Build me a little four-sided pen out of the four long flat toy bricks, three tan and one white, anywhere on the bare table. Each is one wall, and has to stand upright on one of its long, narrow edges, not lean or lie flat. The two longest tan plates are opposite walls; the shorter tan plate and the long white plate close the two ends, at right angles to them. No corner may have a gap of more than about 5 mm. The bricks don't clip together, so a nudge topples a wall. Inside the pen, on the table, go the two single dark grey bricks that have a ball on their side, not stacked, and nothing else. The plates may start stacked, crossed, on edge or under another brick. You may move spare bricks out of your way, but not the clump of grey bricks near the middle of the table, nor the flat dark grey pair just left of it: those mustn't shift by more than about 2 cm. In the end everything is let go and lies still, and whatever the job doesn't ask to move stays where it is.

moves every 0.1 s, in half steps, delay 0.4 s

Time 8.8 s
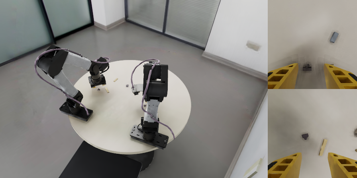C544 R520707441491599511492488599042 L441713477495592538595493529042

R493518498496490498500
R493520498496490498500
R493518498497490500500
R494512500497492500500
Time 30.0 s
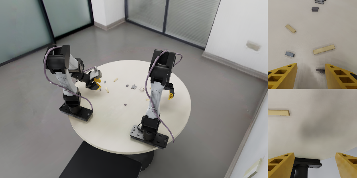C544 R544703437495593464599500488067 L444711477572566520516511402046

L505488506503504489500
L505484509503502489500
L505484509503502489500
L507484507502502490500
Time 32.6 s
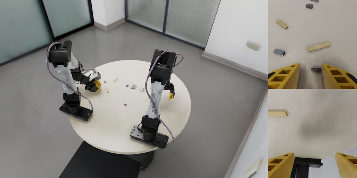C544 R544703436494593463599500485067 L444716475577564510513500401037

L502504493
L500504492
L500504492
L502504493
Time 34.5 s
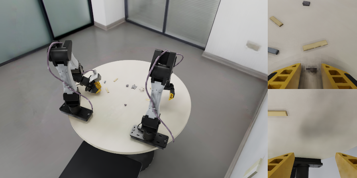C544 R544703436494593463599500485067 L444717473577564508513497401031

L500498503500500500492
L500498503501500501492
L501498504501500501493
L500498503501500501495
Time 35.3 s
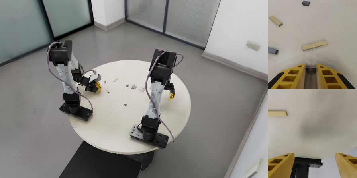C544 R544703436494593463599500485067 L444717473577564507513496401016

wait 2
L499486511508500500500
L499474520517500501500
L498458528527500503500
L497446532532500503500
L501444528534498505500
L506446522532498506500
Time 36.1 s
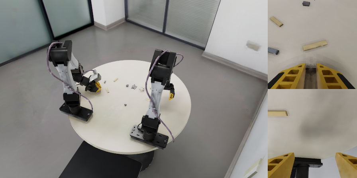C544 R544703436494593463599500485067 L444716473577564509513498401016

L517458507522496510500
L526476487511496512500
L536500468495492515500
L539516460485488519500
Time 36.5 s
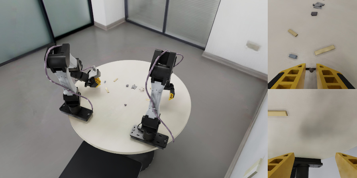C544 R544703436494593463599500485067 L444707479576562521513518403016

L539524457480484520500
L536526460479482521500
L532526461477480523500
L529526463476478524500
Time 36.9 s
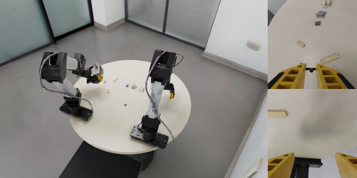C544 R544703436494593463599500485067 L450700478573563527509531405016

L528524465477478526500
L527516470481478527500
L531506478486478529500
L534502484487478528500
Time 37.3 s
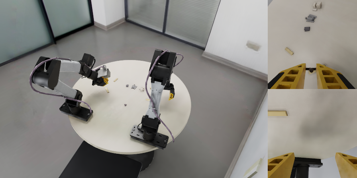C544 R544703436494593463599500485067 L459701470567571522505525403016

L532504482488478529500
L532504482490480531500
L532502482493482531500
L534502484495482531500
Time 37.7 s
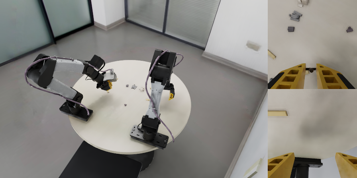C544 R544703436494593463599500485067 L466703461556581514504515401016

L535502482497484532500
L535502482497484532500
L536502484499486533500
L538502482501488531500
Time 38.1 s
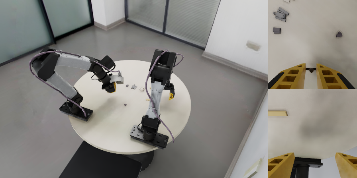C544 R544703436494593463599500485067 L472703455542590508504507400016

L535514479501490537500
L528524480500490540500
L519524491502490530500
L513526497504492526500
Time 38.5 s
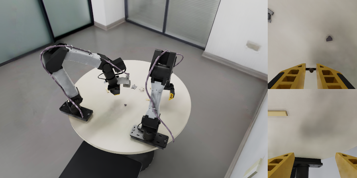C544 R544703436494593463599500485067 L478703449524597503504502400016

L510524496504494523500
L509528495503496524500
L506526498504496523500
L503522500506498519500
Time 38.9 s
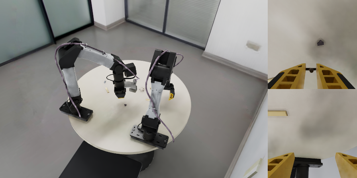C544 R544703436494593463599500485067 L482706444505600498506498400016

L501522501508498515500
L499522501506498513500
L497522503506498516500
L497520503505500514500
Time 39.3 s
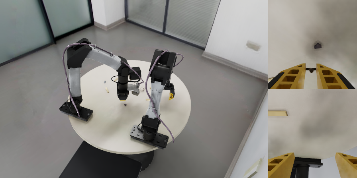C544 R544703436494593463599500485067 L483710442494600496507496400016

L498516504506500510500
L500510506508500506500
L500508506508500506500
L498506507508500506500
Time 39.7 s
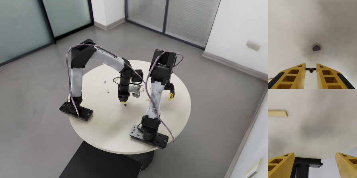C544 R544703436494593463599500485067 L483712441488599495508496400016

L498508507508500506500
L498508507508500506500
L497506505507500505500
L498502504
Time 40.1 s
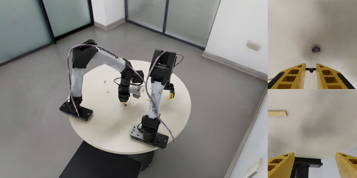C544 R544703436494593463599500485067 L483713441487599495508496400016

hold
hold
hold
hold
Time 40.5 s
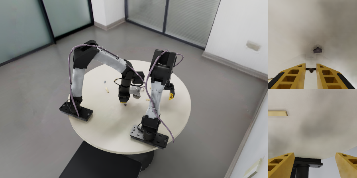C544 R544703436494593463599500485067 L483714441485599497508499400016

hold
L501504499
L503508497
L503512497497502500500
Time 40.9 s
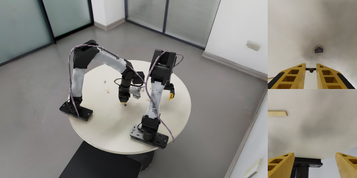C544 R544703436494593463599500485067 L483714442484599499508500400016

L502514496496502501500
L499516496497502503500
L499518496496502504500
L500514497
L500512497497502503500
L500510497
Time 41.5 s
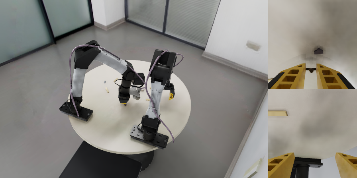C544 R544703436494593463599500485067 L482715441482598498508499400016

L500510497497502500500
L500510497497500500500
L500508497
L500506497
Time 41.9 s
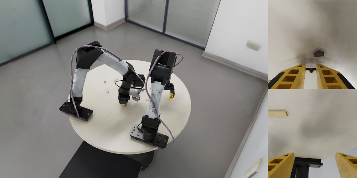C544 R544703436494593463599500485067 L482718441479598497508499400016

L503504497
L502504496
L500504497
hold
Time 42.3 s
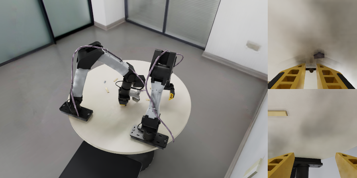C544 R544703436494593463599500485067 L481718441478597497508499400016

L497502497
L496502498
L496502498
L496502498
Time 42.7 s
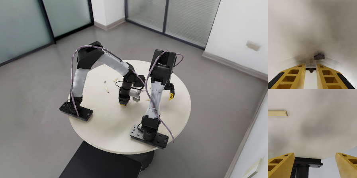C544 R544703436494593463599500485067 L482719441479598497508499400016

L496502498
L496502498
L496502498
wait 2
L500500500499502501514
L500500500500502500514
L500500500500502500509
hold
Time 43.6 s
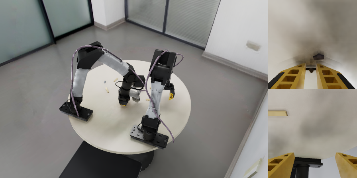C544 R544703436494593463599500485067 L482719441479598497508498400016

hold
hold
hold
hold
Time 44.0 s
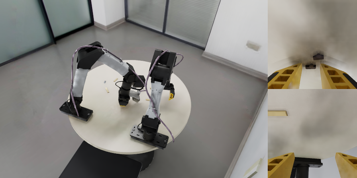C544 R544703436494593463599500485067 L482719441479598496507498400029

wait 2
R497500503 L504488502502500496500
R494500505501500499500 L511476503502500490500
R488500513504500499500 L518456505504500483500
R482500519507500499500 L525438507507500475500
R480500523509502498500 L526426511509498465500
R474500528511500498500 L519426515509496462500
R474498531511500498500 L503442521508494461540
R473496530511502498500 L491456532508492458540
R474496531513502499500 L475470541508488458525
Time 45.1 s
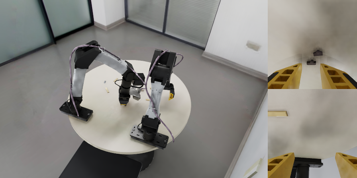C544 R544703437495593463599500485067 L484714441485599498507499400029

R474496534514502498500 L466478546508488455508
R474494534514502498500 L462484547511488455500
R473492532514502498500 L462486547511490455500
R474492534514500498500 L460486546512492457500
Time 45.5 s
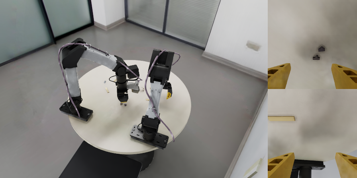C544 R541704439496594465599499485067 L484707445508600504510503401070

R474490534514500501500 L462488545512494457500
R472490535514502501500 L462488545514496458500
R472492535514502501500 L462488542515496460500
R471492534514502501500 L462488542518498460500
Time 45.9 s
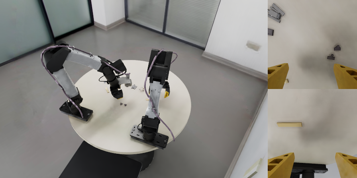C544 R538705443497595469599499485067 L478706454533594513520506402075

R471494534513500499500 L464488540519498459500
R471496534511500501500 L464490538519500461500
R470500532510500502500 L463490533519502461500
R470514529503502503500 L463502530515504465500
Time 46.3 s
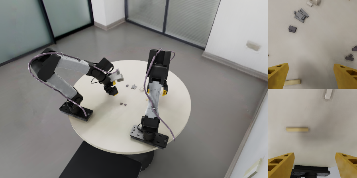C544 R535704446497596473599499485067 L471706463553581525530510405075

R470526524497502503500 L466510522510506469500
R475526517 L478512506503508479500
R477524513497502503500 L486518494498510483500
R479522513497500503500 L490512498500508484500
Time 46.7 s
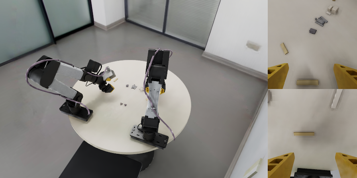C544 R532704450497597477599499485067 L464705473566564539539515409075

R481524512 L489516499495504486500
R481522512497500503500 L492514497495504488500
R484512509 L496506496496504490500
R484512509 L498504494496504493500
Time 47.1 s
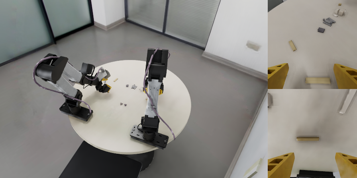C544 R530708451496596473599499484067 L459708476572555541541513410075

R484512506499500501500 L498504494496502493500
R484516506 L496508496498502494500
R484518503496500501500 L495510497495502494500
R486516505 L495508497495502494500
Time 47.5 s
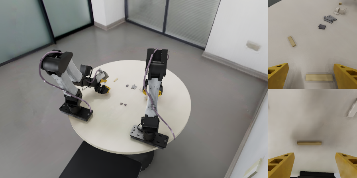C544 R529712451496595470599500484067 L457712476575553539542508409075

R487512506
R487506509 L501494499
R487504509 L503494500
R487504509 L501494501
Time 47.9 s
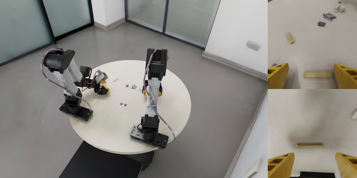C544 R529714451495595468599499484067 L456714476576554538542505409075

R487504509 L500496500
R488502508 L500494500
R490502506 L500494500
R494500505 L500496500
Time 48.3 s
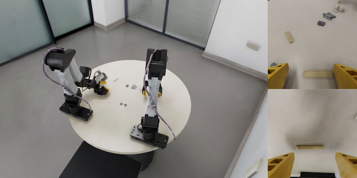C544 R529714451495594467599499484067 L456714476576553537541504409075

R497500503
hold
hold
hold
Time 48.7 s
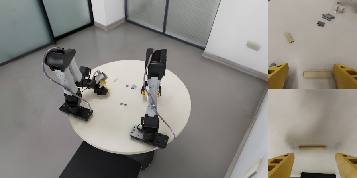C544 R528715451495595468599500484067 L456714476577552537541503409075

R496506496496498501500
R493512493493498501500
R494514490493498501500
R496514490493500501500
R498514489493500501500
R499514490493500501500
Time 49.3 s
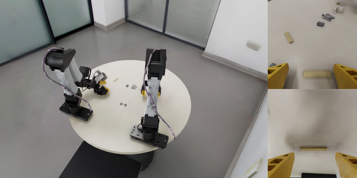C544 R527715452495594468599500484067 L456714475577552536541503409075

R499512490494500500500
R499510490494500500500
R500506492
R500504492
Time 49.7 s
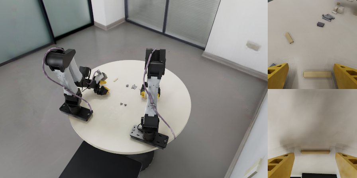C544 R526718451495593464599500485067 L456714476577552537541503409075

R502502493
R500502494
R500502494
R500502494
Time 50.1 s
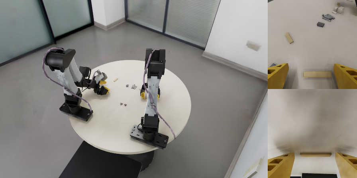C544 R526719450495593463599500485067 L456714476577552537541504409075

R500502494
R500502494
R502502496
R502502496
R502502496
R502502496
R502500496
R500500494
R499500493
R500500494497500500495
R500500494497500500495
R502500496499500501492
R502500496499500501492
R500500497500500500492
R500500497499500501492
R502500496500500500492
